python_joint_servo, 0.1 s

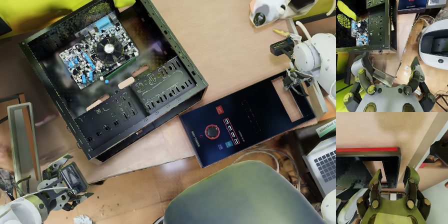R joints -55 -33 44 -66 -23 5 70, 340 -477 30, -9 0 -100, -3 -100 0, 62. L joints 81 -13 -63 -114 65 -39 -2, 342 227 239, 27 -67 -69, -96 -12 -26, 103. Camera 192 44 1330, 18 -9 -98, -43 -90 0
right.servo_j([-0.963, -0.576, 0.768, -1.159, -0.403, 0.087, 1.226])
right.gripper.move(0.062)
left.servo_j([1.419, -0.228, -1.101, -1.981, 1.127, -0.688, -0.040])
left.gripper.move(0.103)

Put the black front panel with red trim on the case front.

right.servo_j([-0.963, -0.594, 0.762, -1.136, -0.410, 0.079, 1.212])
right.gripper.move(0.063)
